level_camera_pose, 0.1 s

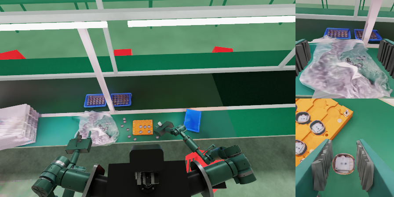R 83 1376 635, -39 75 53, 80 -1 60, 28. L -483 1156 478, -3 36 93, 100 -4 5, 80. Camera 1440, 0 82 57, 100 1 0
R521844409461575553580499560028 L379789369497536593600496505080

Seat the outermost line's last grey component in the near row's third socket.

R507844405455575548573500568000 L379789369497536593600496505079
